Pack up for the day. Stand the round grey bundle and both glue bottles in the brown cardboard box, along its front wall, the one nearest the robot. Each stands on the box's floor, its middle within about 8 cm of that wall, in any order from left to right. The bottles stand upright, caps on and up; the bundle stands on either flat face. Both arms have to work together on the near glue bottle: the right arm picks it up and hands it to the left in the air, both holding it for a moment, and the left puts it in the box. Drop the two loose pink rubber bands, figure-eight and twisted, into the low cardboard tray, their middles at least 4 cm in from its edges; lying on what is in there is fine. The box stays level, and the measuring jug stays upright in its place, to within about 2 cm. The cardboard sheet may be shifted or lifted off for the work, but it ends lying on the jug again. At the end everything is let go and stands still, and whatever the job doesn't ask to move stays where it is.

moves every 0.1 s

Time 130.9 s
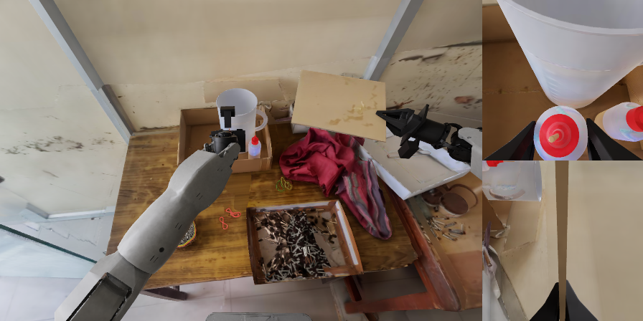C556 R592621369414500550500400500004e665580243 L489661378501570571600498500042e432640248 E500557

L496520500
L498516499
L500515499
L499516499
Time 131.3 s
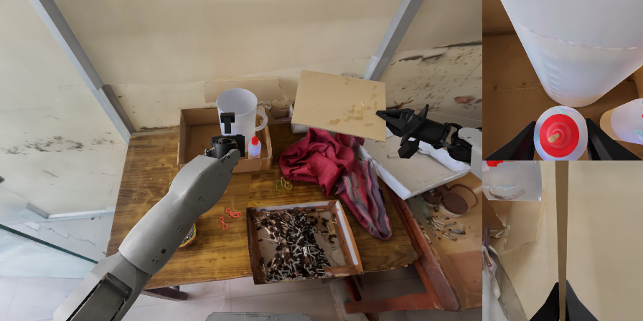C556 R592621369414500550500400500004e665580243 L489667378501570571600498500042e431640248 E500557

L498515499
L498511500
L498510500
L499509499
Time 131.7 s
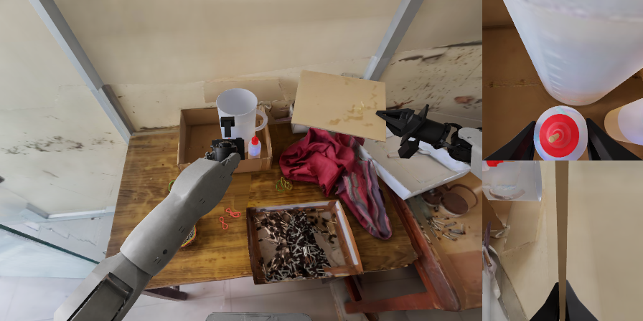C556 R592621369414500550500400500004e665580243 L488671378501570571600498501042e431640247 E500557

L499509499
L499509499
L499507499
L499504499
